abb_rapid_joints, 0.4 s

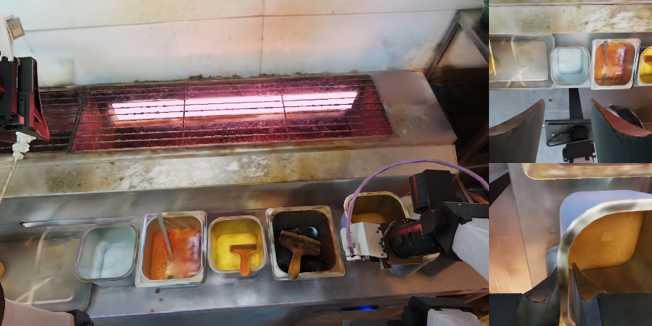R joints -6 59 25 -46 -19 -97, 169 -284 163, 19 30 -93, 98 2 20, 9. L joints 10 87 112 -88 6 9, 278 329 456, 47 -3 -88, 0 -100 3, 46. Camera -63 19 850, 56 -3 -83, -5 -100 0
T_ROB_R: MoveAbsJ [-5.5,59.2,25.1,-46.1,-19.0,-97.1], vmax, fine, tool0;
T_ROB_R: g_MoveTo 9.1;
T_ROB_L: MoveAbsJ [10.4,86.5,111.8,-88.0,6.3,8.5], vmax, fine, tool0;
T_ROB_L: g_MoveTo 46.3;

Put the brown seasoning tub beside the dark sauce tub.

T_ROB_R: MoveAbsJ [-4.8,69.5,16.8,-28.0,-18.2,-96.3], vmax, fine, tool0;
T_ROB_R: g_MoveTo 0.0;
T_ROB_L: g_MoveTo 46.0;
